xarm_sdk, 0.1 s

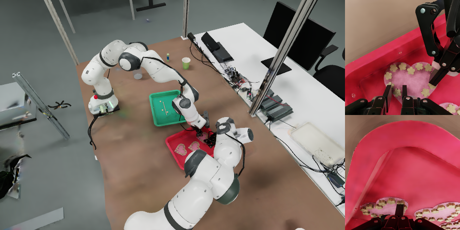R 525 -79 23, -39 52 -76, -80 -60 0, 0. L 525 -12 20, 34 -15 -93, -41 -91 -1, 20. Camera 48 -609 1196, 24 56 -79, 92 -40 0
right.set_servo_cartesian([525.3, -78.5, 23.0, -179.8, 40.3, -53.1])
right.set_gripper_position(0)
left.set_servo_cartesian([525.1, -12.0, 20.1, -179.6, -21.7, -24.4])
left.set_gripper_position(193)

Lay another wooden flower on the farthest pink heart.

right.set_servo_cartesian([523.3, -80.7, 18.1, -180.1, 40.0, -53.3])
right.set_gripper_position(4)
left.set_servo_cartesian([523.7, -11.4, 21.5, -180.1, -21.7, -24.2])
left.set_gripper_position(255)
